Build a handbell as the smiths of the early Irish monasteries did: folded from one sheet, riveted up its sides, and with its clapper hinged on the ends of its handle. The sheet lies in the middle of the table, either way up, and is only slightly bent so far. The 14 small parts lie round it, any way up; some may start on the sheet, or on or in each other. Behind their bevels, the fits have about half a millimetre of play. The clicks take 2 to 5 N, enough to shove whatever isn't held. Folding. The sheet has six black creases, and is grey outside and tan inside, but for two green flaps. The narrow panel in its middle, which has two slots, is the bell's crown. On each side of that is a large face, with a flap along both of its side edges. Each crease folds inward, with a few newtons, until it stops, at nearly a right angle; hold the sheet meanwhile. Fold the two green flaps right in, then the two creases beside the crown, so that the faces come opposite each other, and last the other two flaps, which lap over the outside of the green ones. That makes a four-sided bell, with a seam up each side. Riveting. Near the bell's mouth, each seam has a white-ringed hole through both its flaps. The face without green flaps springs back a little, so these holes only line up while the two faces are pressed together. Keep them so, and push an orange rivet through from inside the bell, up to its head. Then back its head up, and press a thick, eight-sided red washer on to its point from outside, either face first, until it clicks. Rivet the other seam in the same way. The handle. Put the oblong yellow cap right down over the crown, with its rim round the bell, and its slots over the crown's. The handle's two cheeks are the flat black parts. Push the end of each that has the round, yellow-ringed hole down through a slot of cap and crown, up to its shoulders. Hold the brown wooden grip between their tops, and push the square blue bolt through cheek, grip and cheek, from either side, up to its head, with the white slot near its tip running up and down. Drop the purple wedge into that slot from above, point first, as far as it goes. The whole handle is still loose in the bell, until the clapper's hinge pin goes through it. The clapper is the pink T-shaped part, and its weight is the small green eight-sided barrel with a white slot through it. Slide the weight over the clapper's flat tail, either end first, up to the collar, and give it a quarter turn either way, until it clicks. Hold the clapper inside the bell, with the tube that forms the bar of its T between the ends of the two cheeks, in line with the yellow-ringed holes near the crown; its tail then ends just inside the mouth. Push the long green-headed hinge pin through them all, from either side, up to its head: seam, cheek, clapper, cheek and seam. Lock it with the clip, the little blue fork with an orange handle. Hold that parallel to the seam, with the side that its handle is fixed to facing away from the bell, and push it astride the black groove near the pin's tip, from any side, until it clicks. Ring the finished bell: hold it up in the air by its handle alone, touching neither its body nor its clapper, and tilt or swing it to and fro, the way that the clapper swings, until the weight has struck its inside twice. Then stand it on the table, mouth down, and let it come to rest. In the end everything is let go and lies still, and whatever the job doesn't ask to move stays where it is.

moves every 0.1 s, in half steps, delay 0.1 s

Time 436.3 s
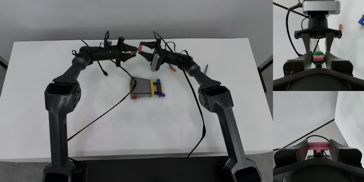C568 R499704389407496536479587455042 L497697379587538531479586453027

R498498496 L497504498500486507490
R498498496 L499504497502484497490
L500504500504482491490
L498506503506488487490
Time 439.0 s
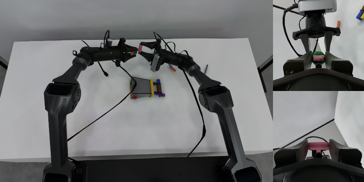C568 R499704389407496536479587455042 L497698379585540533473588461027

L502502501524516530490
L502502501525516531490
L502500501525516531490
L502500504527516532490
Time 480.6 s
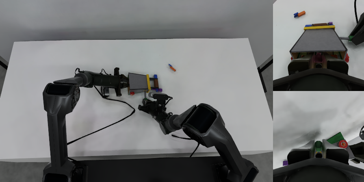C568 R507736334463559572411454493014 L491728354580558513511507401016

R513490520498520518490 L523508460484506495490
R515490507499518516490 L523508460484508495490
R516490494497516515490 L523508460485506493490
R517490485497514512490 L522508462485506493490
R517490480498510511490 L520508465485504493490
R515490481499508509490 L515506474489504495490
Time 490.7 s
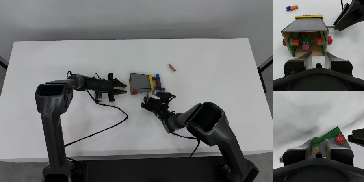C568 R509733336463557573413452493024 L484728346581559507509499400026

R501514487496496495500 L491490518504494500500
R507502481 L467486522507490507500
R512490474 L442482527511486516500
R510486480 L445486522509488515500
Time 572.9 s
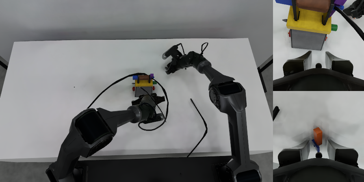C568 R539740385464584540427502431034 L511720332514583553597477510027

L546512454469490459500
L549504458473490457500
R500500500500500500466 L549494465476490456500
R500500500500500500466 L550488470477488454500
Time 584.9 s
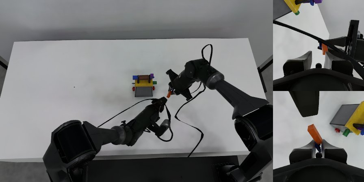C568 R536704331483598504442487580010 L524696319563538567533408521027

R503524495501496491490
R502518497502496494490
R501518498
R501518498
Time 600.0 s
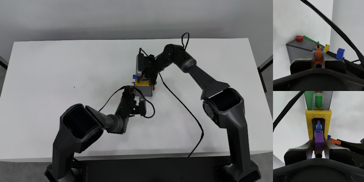C568 R501706349445583502498502400021 L490713339524546586498412548011

L498514511
L499514509
L499512509
L499512509
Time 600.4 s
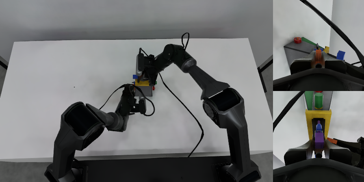C568 R501706349445583502498502400021 L490714341524546586499412548011

L499514509
L499514509
L500516512
L499516513
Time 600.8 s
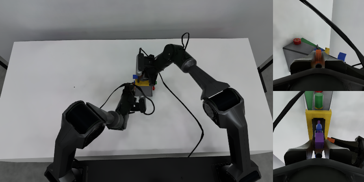C568 R501706349445583502498502400021 L490715342524546585499412548011

L498512511
L500510512
L499512513
L497512512
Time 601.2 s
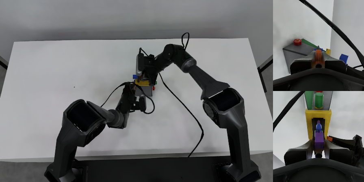C568 R501706350445583502498502400021 L490716344524546585499412548011

L499514513
L499516513
L497516512
R498500496 L497514508
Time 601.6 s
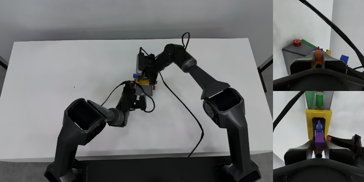C568 R501705350445583504498503400021 L491717346524546586499412547011

R498500496 L496512502
R498500496 L497512501
R498500496 L499512502
R498500496 L499512502
R498500496 L497512501
R496502495 L497512501
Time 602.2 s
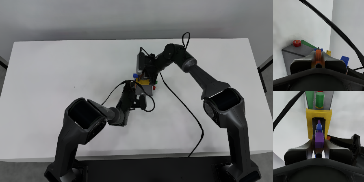C568 R502705351445583504497503400021 L491717346525546586499412547011

R496502495 L496510500
R496500495 L497510498
R497502493 L497510498
R497502493 L497508498
R497500493 L497510498
R497500493 L497510498
R497500493 L497508498
R497500493 L497508498
R500508493499498497490 L497510498
R502514489498498496490 L497510498
R505520489496498495490 L497508498
R506526487494496494490 L497510498
R506526487494496494490 L497510498
R506524487494498494490 L497508498497502501490
R506524487494496494490 L497506498
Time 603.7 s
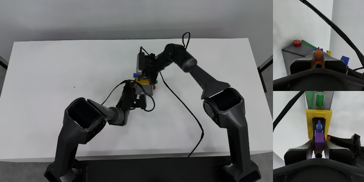C568 R502705351445583504497503400021 L491717347525546585499412547011

R506524487494496494490 L495508497497504501490
R504524486494496494490 L495508497
R504524486494496494490 L494510501
R504522486496496495490 L495514504496502502490
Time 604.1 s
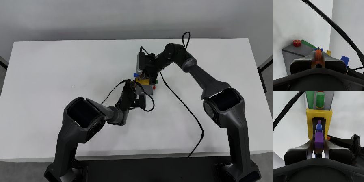C568 R502705351445584505496503400021 L491717347527545585499412547011

R504522486495496497490 L495516508
R504520486495496497490 L497518512
R503520485495496497490 L495518511
R502520482493496496490 L494518506
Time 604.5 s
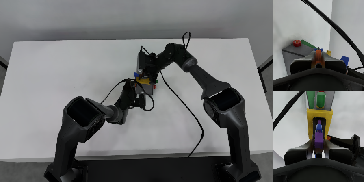C568 R502705352445583506496504400021 L491717348528545585500412547011

R501520479493494496490 L493518503
R500518478493494496490 L493518503
R500520478493494496490 L493518503
R500518478493494496490 L492518502
R500518478493494496490 L492518502
R500520478493494496490 L492518502
R500520478493494496490 L492518502
R500518478493494496490 L492518502
R500520478493494496490 L492518502
R500518478493494496490 L492518502
R500518478493494496490 L492518502
R500520478493494496490 L492518502
R500520478493494496490 L492518502
R500518478493494496490 L492518502
R500518478493494496490 L492518502
R500520478493494496490 L492518502
R501512487495496497490 L496512500497500501490
R503504495498498499490 L498506499
R502500501500500500490 L501502498500500500490
R501496506 L502498497
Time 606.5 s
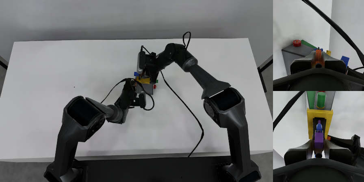C568 R502705353445584507495505400021 L492717349528545585500412547011

R501498506 L502498497500500500514
R502498504 L502498497500500500510
R502498504 L501498498500500500506
R506496516503506502490 L500492500
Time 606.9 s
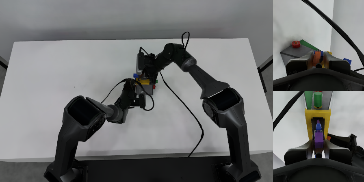C568 R501706351446584503498503400021 L491718348528546584500412548021

R509498523506508502490 L503488499
R511498524506508502490 L503488499
R509498523506508502490 L503488499
R510498521504508500490 L504488500
R510498518503508502490 L500482486
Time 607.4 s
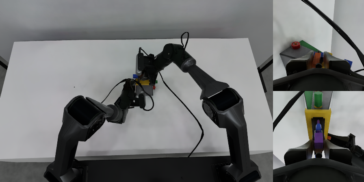C568 R501706350446584503499503400021 L491719348528547584500413549021

R507498514502506501490 L495474471
R507498512 L491472459
R507496512 L487476454
R505498510 L492464457500504500500
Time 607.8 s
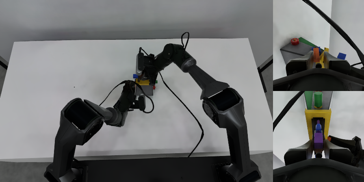C568 R501706350446584503498503400021 L491715344529545584501412547021

R505498510 L500450460500508500500
R503498509 L506436457503514499500
R502498508 L506436449502516501500
R503498507 L505446448501518503500
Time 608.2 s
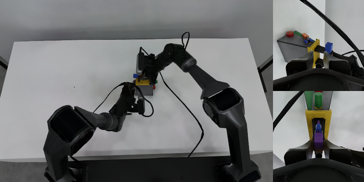C568 R502706351446584503497502400021 L492704338534542584500410544021

R501498506 L505450444500520504500
R501498506 L506450439500522504500
R501498506 L506454439500520504500
R501498506 L509454437502524504500
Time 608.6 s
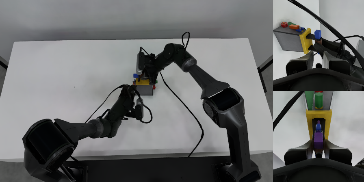C568 R502706351446584504497502400021 L493693330542540581504409542021

L513454435507528504500
L513462439506526506500
L533470452508530505500
L554476464510534506500
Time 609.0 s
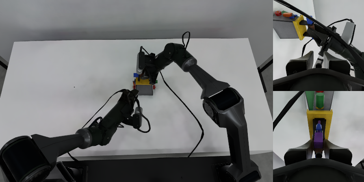C568 R502706352445584504496503400021 L496683322553536577509407537021

L544490476507526507500
L548494488507524504500
L550496499506520502500
L554500501506520502500
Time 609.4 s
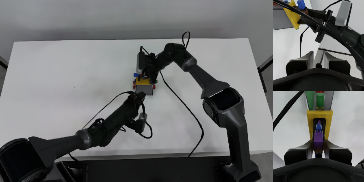C568 R502706352445584504497503400021 L505680319564533569517406529021

L546504503505516503500
L532504502503512502500
L528504501503510502500
L525506502502508501500
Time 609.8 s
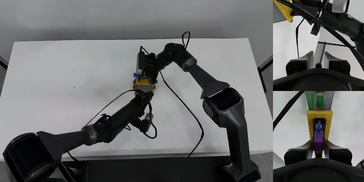C568 R502706352446584504497503400021 L510680319569532565520405525021

L523506501502508501500
L522506502502508501500
L521504501503508499500
L521504501503506499500
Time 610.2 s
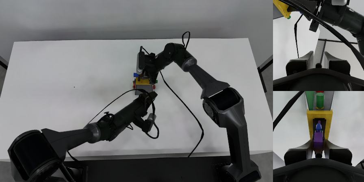C568 R502706352446584504497503400021 L514681319572532562522405523021

L518504502503506499500
L512502503
L508502503
L505502503
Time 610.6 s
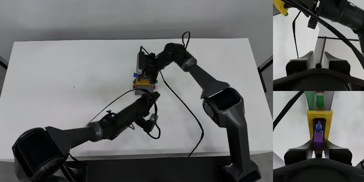C568 R502706352446584504497503400021 L516681319573531560523405521021

L502502504
L502502504
L502502504
L501502503
hold
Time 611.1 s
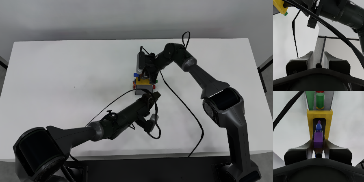C568 R502706352446584504497503400021 L517681319574531560523405521021

hold
hold
R499482497
R499464497
R500458496499508497490 L487526491493498507500
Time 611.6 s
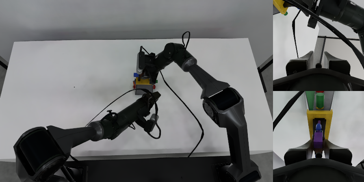C568 R502705352446584505496503400021 L517681319574531560522405521021

R496452495498516496490 L472552480486498515500
R491452496500516500490 L472552480486500515500
R489452495502518501490 L463568472483498520500
R484452495502522501490 L456576465480498520500
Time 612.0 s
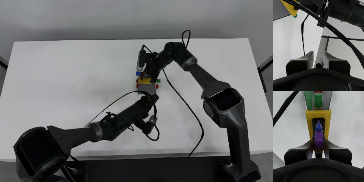C568 R505705353451587507488501401021 L515685317572536559526407525021

R485454493502526501490 L450586459478498524500
R482456498502520504490 L459568467483498520500
R481454500506522506490 L458566466482498521500
R483452501506524506490 L451568461480498523500
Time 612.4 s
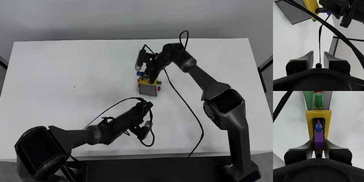C568 R506705352456589510476499403021 L509695313568547556534412533021

R483452501507530504490 L443578452477500525500
R481452500507522504490 L454562461483500520500
R480452501507522507490 L453560458483500520500
R480448501509524508490 L447562454482500521500
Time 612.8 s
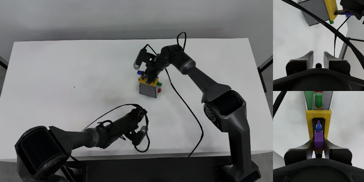C568 R506704353460590516463500407021 L503703307563557552541418540021

R481446504509526508490 L443566449478500524500
R481448504509522508490 L450556456482500521500
R479446503510522511490 L457548460484500518500
R479446503511522512490 L460540462486500515500
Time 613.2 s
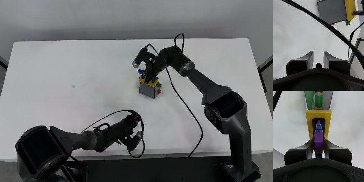C568 R507704353464591521451501413021 L497710302558566547548425546021

R479446503511522512490 L461538465486500515500
R479446503512518510490 L462536466486500515500
R479446503512514510490 L466532471489500514500
R478442505513520513490 L473526475491500511500
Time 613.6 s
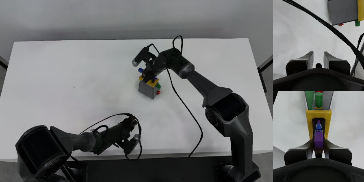C568 R507703353466590527441502419021 L493714298555571544551430550021

R476438504515526514490 L479520482492500509500
R476438504515528514490 L482516484495500508500
R475434503516526515490 L484516485496500507500
R476434504518524516490 L485514486496500507500
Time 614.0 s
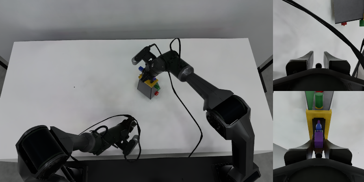C568 R506701354470589533430503428021 L492715297554572543552431551021

R476438504516516515490 L485514486496500507500
R476442504515508514490 L488510490497500505500
R479448503511502512490 L492508490
R479450503511500512490 L497504493
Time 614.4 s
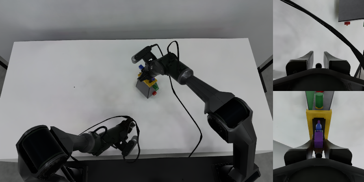C568 R506699354471588539424504435021 L490716296552574543553433552021

R479450503511500512490
R479450503510500511490
R480456501509500508490
R484468502507500507490
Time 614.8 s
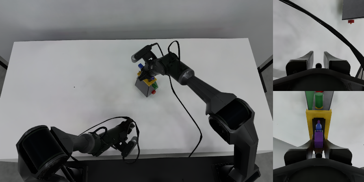C568 R505696354469586541424504436021 L490716296552575542554434552021

R491482503504500505490
R495492504
hold
hold
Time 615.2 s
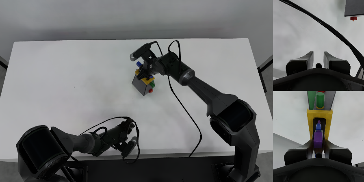C568 R503693354467584543424503436021 L490716296552575542554434552021

hold
hold
R499504497472498529490
R500506496445498560490
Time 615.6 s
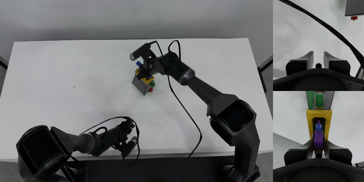C568 R503692354466584542424501435021 L490716296552575542554434552021

R502506497437496569490
R502506494439496565490
R496506488461494542490
R495504482479494522490
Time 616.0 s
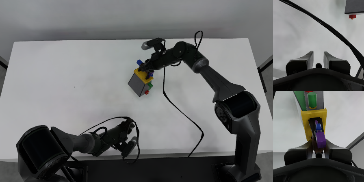C568 R504692356438576520430457443021 L490716296552575542554434552021

R493502481505496489490
R495502482524496466490
R497504486546500439490
R501504491561502423490
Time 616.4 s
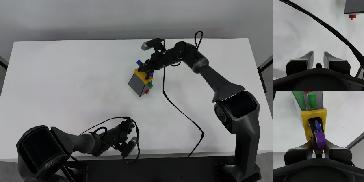C568 R503692355447580526427472438021 L490716296552575542554434552021

R507506497572504413490
R511506502576504408490
R516504505568504420490
R516500508560504429490
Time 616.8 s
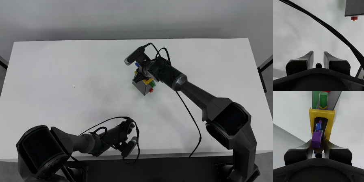C568 R502692354481581556427526437021 L490716296552575542554434552021

R522506510537504453490
R528510508518506471490
R526510507489504502490
R524510503469502525490
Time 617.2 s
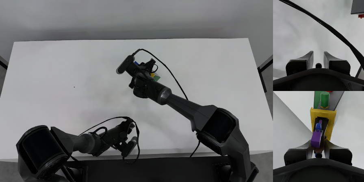C568 R501692355496570571435552445021 L490716296552575542554434552021

R519508503448500552490
R512498503436498573490
R504496500429496585490
R495496497426496590490
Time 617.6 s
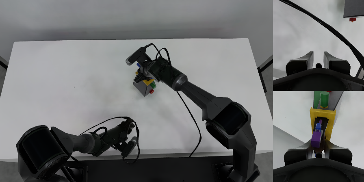C568 R504694354474584547423511437021 L490716296552575542554434552021

R491496492432494580490
R491502487440492568490
R492506483461492542490
R491506480477492521490
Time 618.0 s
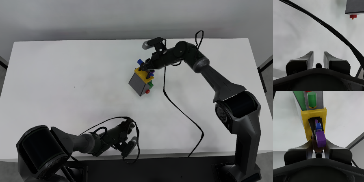C568 R504692356438576520429457443021 L490716296552575542554434552021

R491504480505494489490
R494502484524496466490
R496502488548500440490
R501502491563502424490
